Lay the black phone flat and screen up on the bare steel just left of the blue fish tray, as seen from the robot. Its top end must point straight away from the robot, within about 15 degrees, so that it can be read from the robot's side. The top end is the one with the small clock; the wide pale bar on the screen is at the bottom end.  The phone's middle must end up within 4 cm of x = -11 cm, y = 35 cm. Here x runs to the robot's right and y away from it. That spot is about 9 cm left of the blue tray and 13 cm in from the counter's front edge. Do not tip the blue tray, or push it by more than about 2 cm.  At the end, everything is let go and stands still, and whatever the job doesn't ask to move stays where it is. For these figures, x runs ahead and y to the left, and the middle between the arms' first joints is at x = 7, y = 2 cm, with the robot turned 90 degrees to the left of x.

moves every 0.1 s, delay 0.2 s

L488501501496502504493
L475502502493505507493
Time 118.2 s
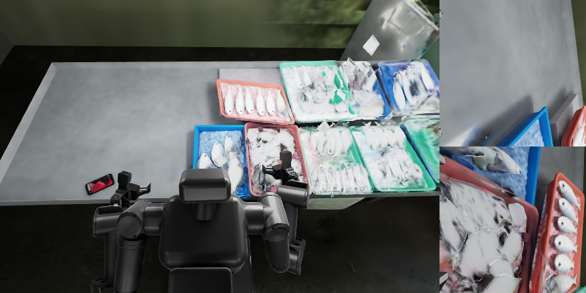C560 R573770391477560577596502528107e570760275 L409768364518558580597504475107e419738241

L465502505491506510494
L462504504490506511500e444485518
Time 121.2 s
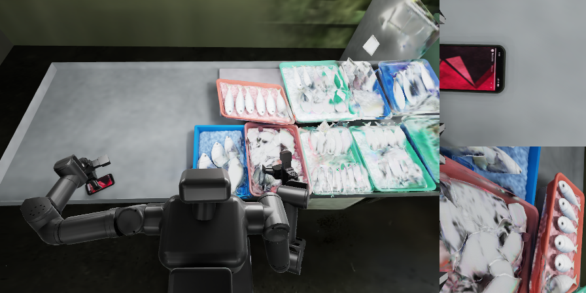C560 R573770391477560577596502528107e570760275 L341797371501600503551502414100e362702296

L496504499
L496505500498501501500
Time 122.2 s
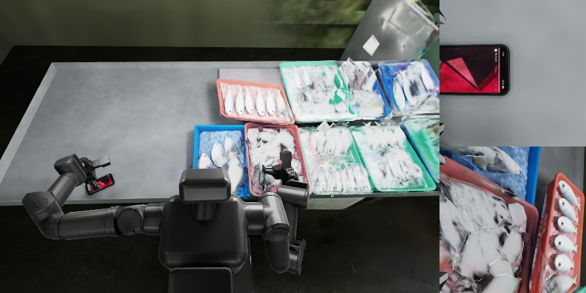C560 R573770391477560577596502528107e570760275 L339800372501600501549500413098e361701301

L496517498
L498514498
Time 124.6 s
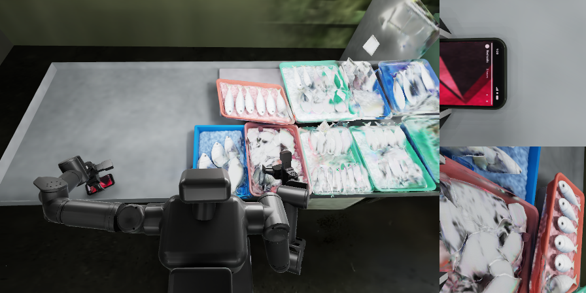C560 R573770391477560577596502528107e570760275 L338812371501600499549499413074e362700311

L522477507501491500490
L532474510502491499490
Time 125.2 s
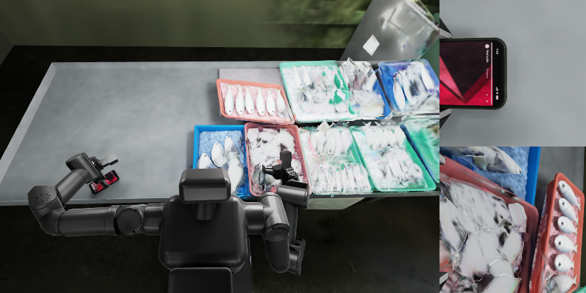C560 R573770391477560577596502528107e570760275 L352800372500600499566499425074e361700302

L526493507501495499490
L531497507501492501490
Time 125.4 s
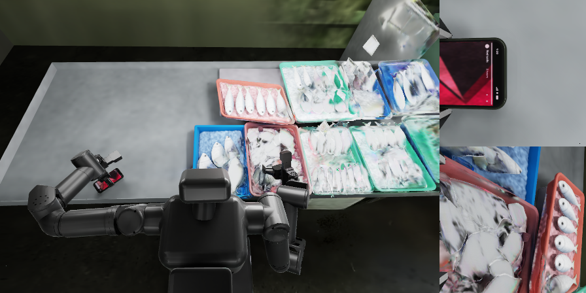C560 R573770391477560577596502528107e570760275 L357798372501600499568499427074e361700302

L528498506500495500490
L527499505500495500490
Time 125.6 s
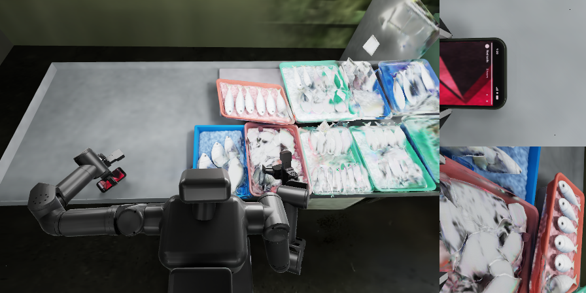C560 R573770391477560577596502528107e570760275 L364797373501600500574500433074e362699305

L531501505500493501490
L527499505500496500490
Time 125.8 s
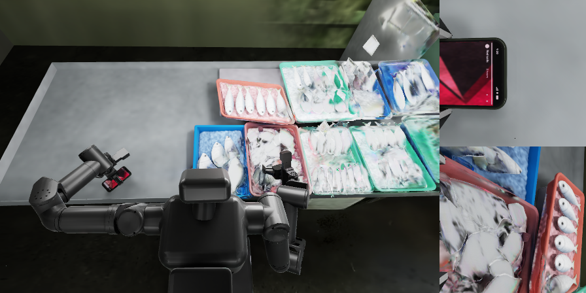C560 R573770391477560577596502528107e570760275 L369797374501600500577499436074e362697309

L526500505500495500490
L531502504500492500490
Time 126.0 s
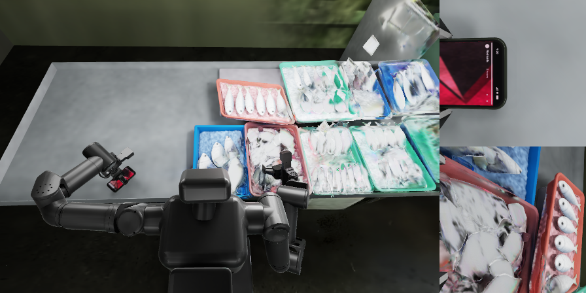C560 R573770391477560577596502528107e570760275 L375797375501600500579499438074e362696312

L525501505500495500490
L524502504500495500490
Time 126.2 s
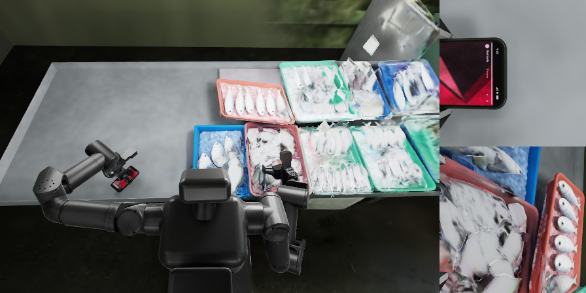C560 R573770391477560577596502528107e570760275 L382798375501600500583499444074e363695316

L530503504500492501490
L526502504500494500490
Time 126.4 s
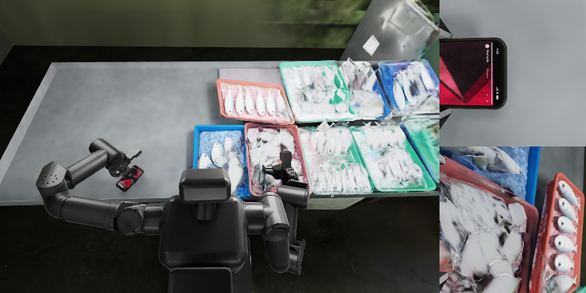C560 R573770391477560577596502528107e570760275 L386798375501600500585499447074e364694320

L525503504500495500490
L531504504500492500490
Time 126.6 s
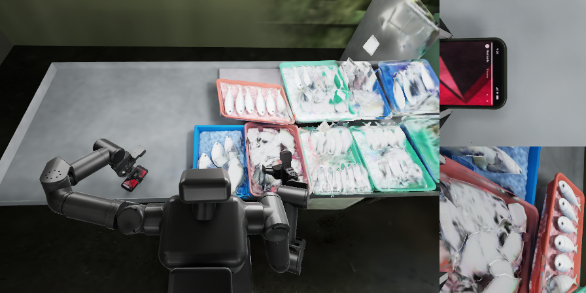C560 R573770391477560577596502528107e570760275 L392799376501600500587499451074e365694323

L526503504500495500490
L524504504500495500490
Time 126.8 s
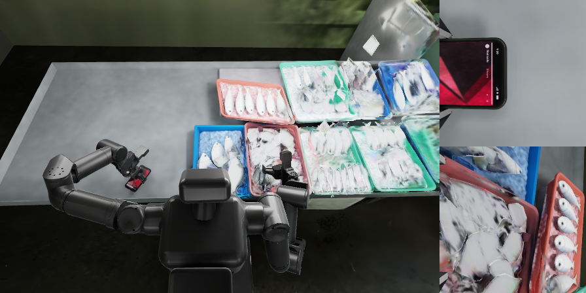C560 R573770391477560577596502528107e570760275 L399799376501600500590500457074e367694327

L531504504500492500490
L527503503500494500490
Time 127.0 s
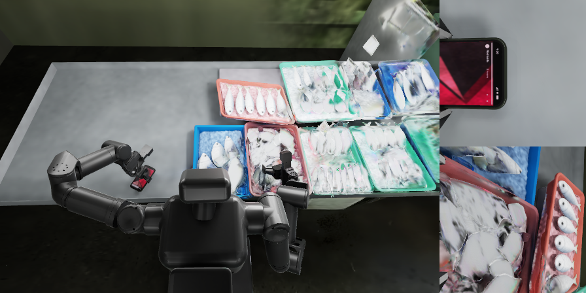C560 R573770391477560577596502528107e570760275 L403800377500600500592500460074e368694330

L526504502500495500490
L532505504500493500490
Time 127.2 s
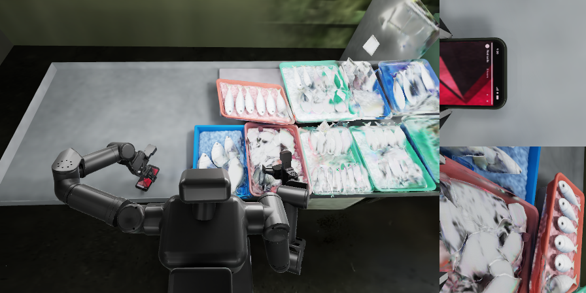C560 R573770391477560577596502528107e570760275 L409801378500600500594500465074e369695333

L528504502500495499490
L527505502500495499490
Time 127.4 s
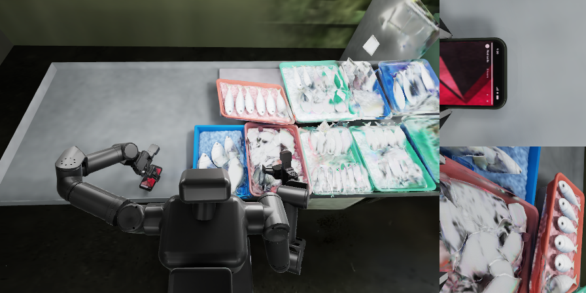C560 R573770391477560577596502528107e570760275 L415802378500600500596500470074e371695336

L532506503500492500490
L528505502500495500490
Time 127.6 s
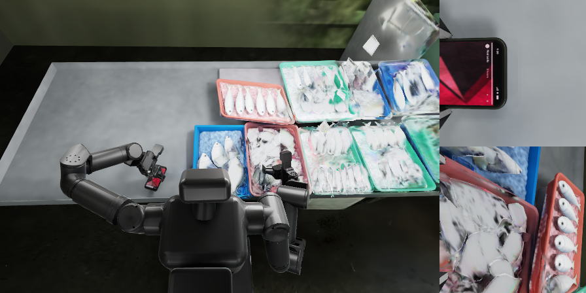C560 R573770391477560577596502528107e570760275 L420803379500600501597500474074e373696339

L527506501500495500490
L531507503500492500490
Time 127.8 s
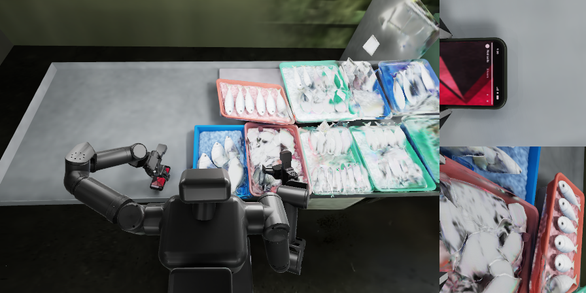C560 R573770391477560577596502528107e570760275 L426804379500600500598500479074e375697342

L529505501499495499490
L523506501499495499490
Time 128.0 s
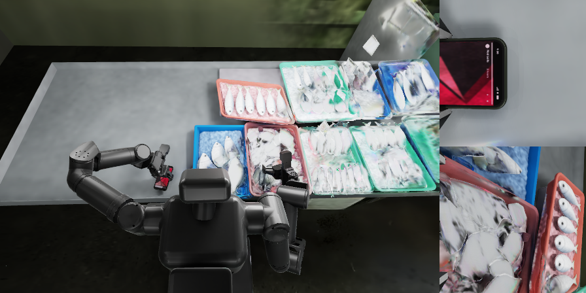C560 R573770391477560577596502528107e570760275 L432805380500600501599500485074e377698345

L520506502500494500490
L519506502500495500490
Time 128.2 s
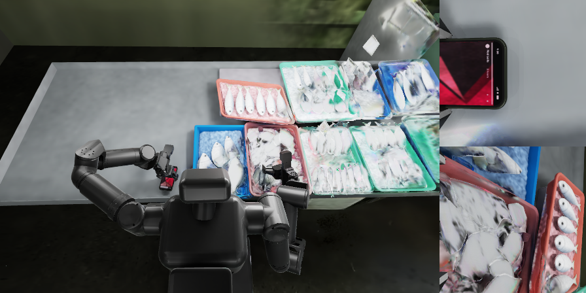C560 R573770391477560577596502528107e570760275 L436806380500600500599500489074e380700347

L515504501500497499490
L511504501500496500490
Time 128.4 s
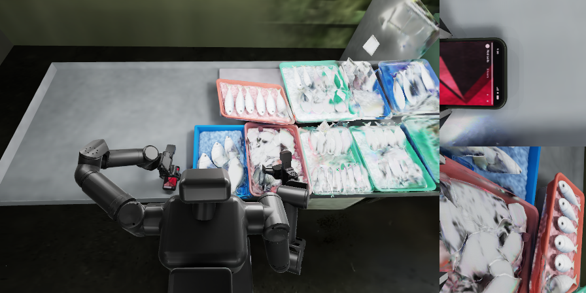C560 R573770391477560577596502528107e570760275 L440808380500600500600500493074e381701349

L509504501500495500490
L509504501500495500490
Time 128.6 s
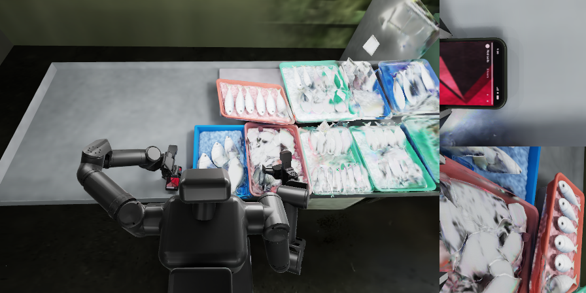C560 R573770391477560577596502528107e570760275 L442809380500600500600500496074e382702350

L507503501500496500490
L506502500
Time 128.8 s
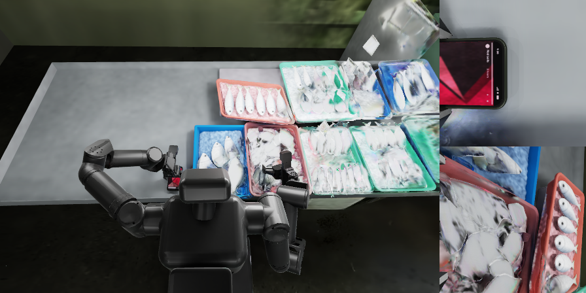C560 R573770391477560577596502528107e570760275 L443810380500600500600500499074e383703351

L504502500
L503503501
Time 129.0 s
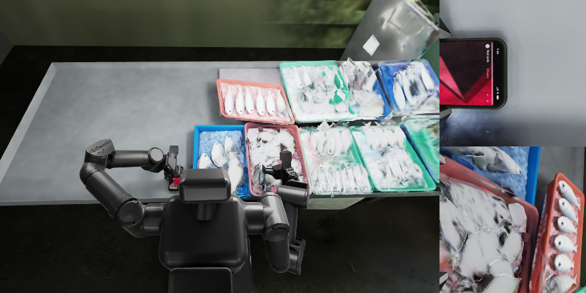C560 R573770391477560577596502528107e570760275 L444810380500600500600500501074e384704351

L503504502
L504504502
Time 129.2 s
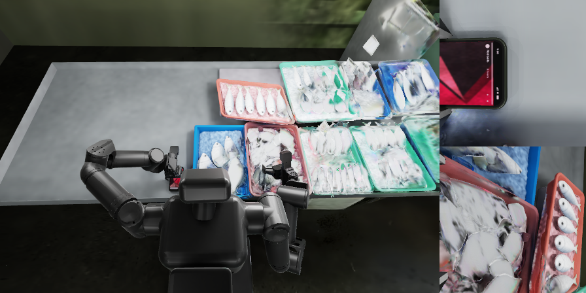C560 R573770391477560577596502528107e570760275 L445811380500600500600500501074e384704351

L503502501
hold
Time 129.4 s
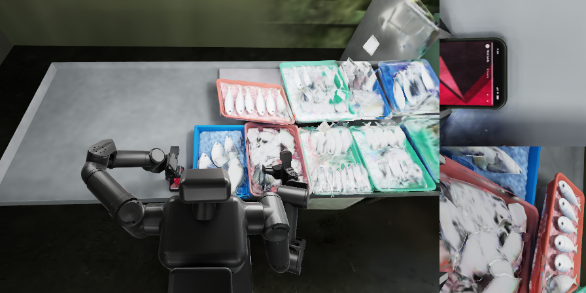C560 R573770391477560577596502528107e570760275 L445812380500600500600500501074e385705352

hold
hold
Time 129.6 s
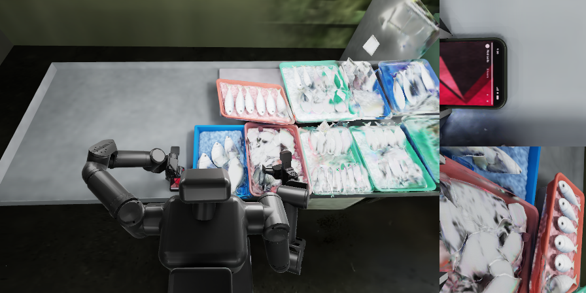C560 R573770391477560577596502528107e570760275 L446812380500600500600500501074e385705352

hold
L501500501501500500518
L501500501501500500518
L501500499500500500516
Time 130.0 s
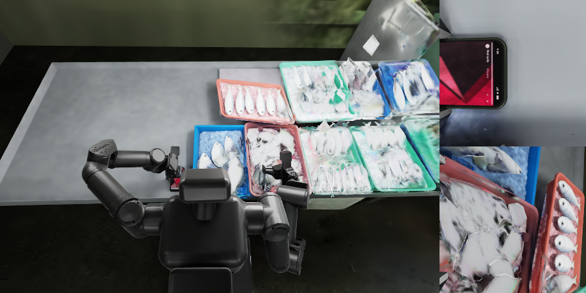C560 R573770391477560577596502528107e570760275 L446812381500600500600500501075e385705352

L500500499500500500505
hold
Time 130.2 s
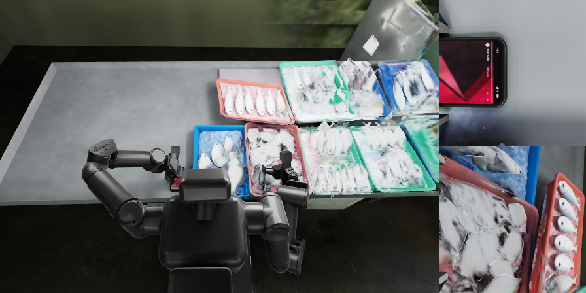C560 R573770391477560577596502528107e570760275 L446812381500600501600500501091e385705352

hold
hold
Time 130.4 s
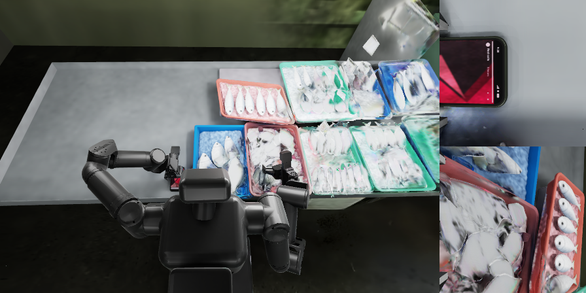C560 R573770391477560577596502528107e570760275 L446812381500600501600500501091e385705352

L499492500
L499484500
L500467502500500499508
L501455502500500499508
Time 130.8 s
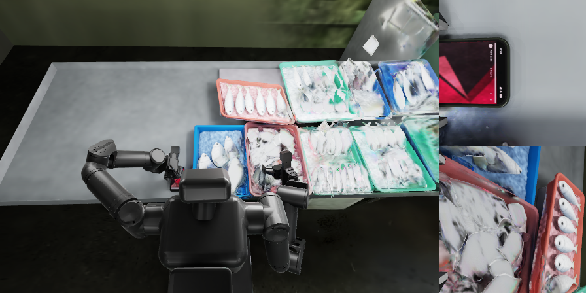C560 R573770391477560577596502528107e570760275 L446809380500600500600500501091e384704351

L501454504501500500513
L501459503501500500509
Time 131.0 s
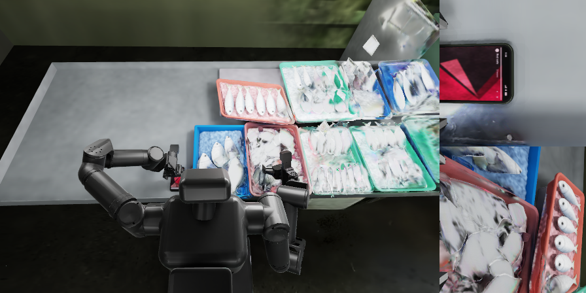C560 R573770391477560577596502528107e570760275 L446801380500600499600500501097e382700350

L501477502501500499506
L501492503
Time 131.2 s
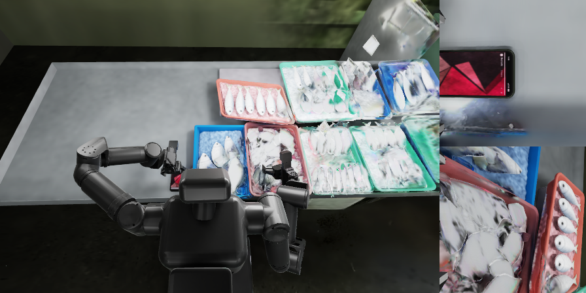C560 R573770391477560577596502528107e570760275 L446793380500600499600500501104e380697348

hold
hold
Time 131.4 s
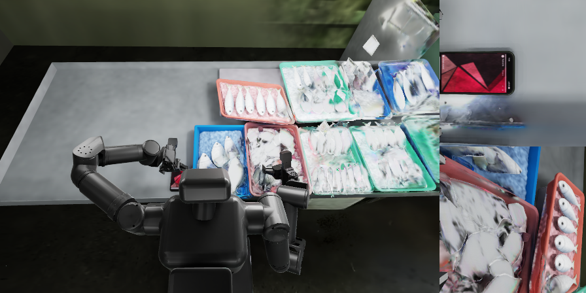C560 R573770391477560577596502528107e570760275 L446791380501600500600499501106e379696347

hold
hold
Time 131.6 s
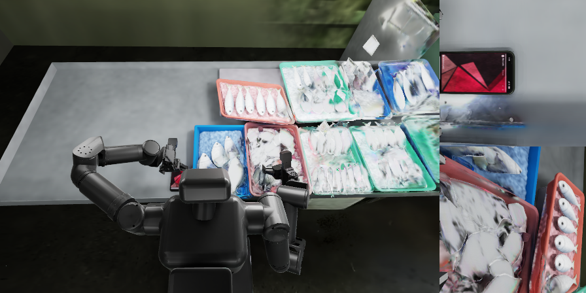C560 R573770391477560577596502528107e570760275 L446791380501600500600499501106e379696347

hold
hold
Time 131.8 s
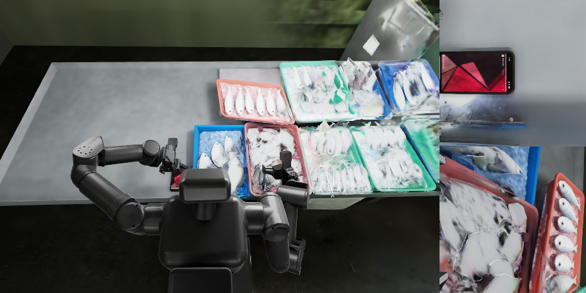C560 R573770391477560577596502528107e570760275 L446791380501600500600499501106e379696347

hold
hold
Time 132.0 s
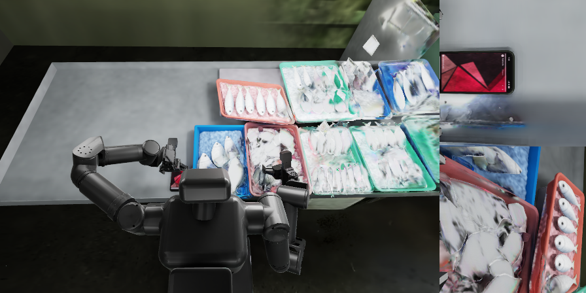C560 R573770391477560577596502528107e570760275 L446791380501600500600499501106e379696347

hold
hold
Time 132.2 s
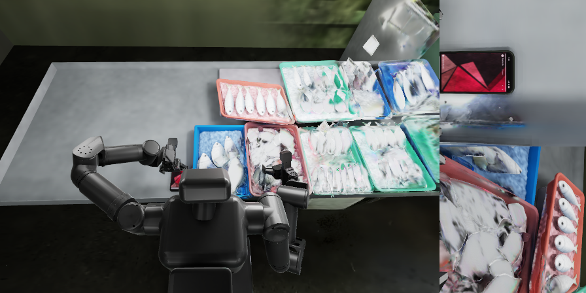C560 R573770391477560577596502528107e570760275 L446791381501600500600499501106e379696347

hold
hold
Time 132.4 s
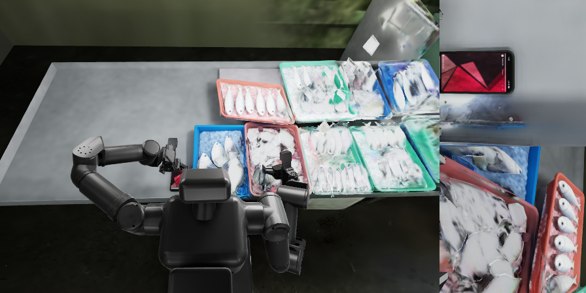C560 R573770391477560577596502528107e570760275 L446791381501600500600499501106e379696347

hold
hold
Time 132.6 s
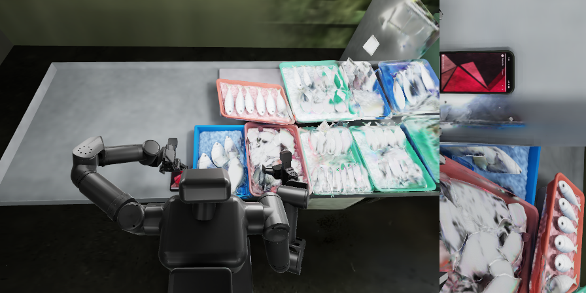C560 R573770391477560577596502528107e570760275 L446791381501600500600499501106e379696347

done
